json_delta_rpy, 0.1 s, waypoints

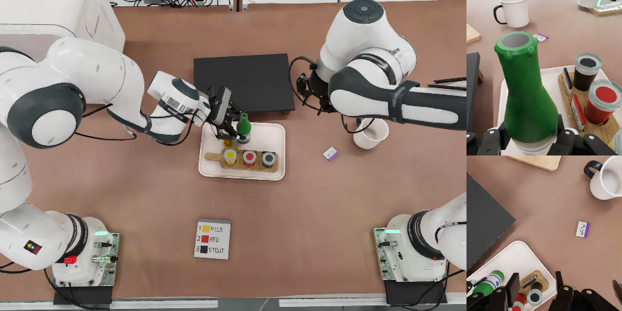R 346 -198 259, 0 0 -100, -63 -77 0, 48. L 362 -1 68, -20 -76 -62, -97 25 0, 53. Camera -96 26 1037, 35 1 -94, -1 -100 -2

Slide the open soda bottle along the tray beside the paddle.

{"right": {"position": {"x": -0.5, "y": -1.0, "z": 0.4}, "rotation": {"roll": 0.0, "pitch": -0.2, "yaw": -0.3}, "grip": 0.55}, "left": {"position": {"x": -2.3, "y": -31.5, "z": 8.8}, "rotation": {"roll": 0.2, "pitch": 0.3, "yaw": 0.3}, "grip": 0.14}}
